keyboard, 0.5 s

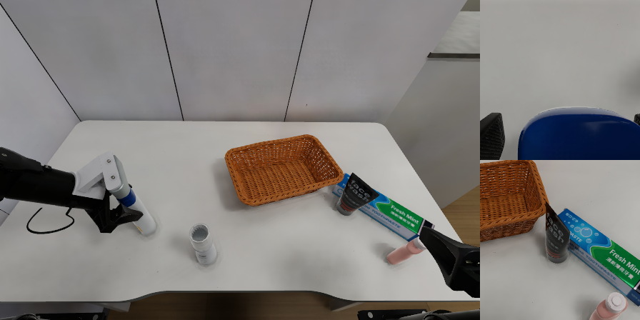R 312 283 110, -3 55 83, 100 1 3, 100. L -238 429 242, 44 85 30, 56 0 -83, 77. Camera 552, 1 76 65, 100 -1 0

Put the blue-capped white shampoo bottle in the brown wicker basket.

L> a1 s1 x62
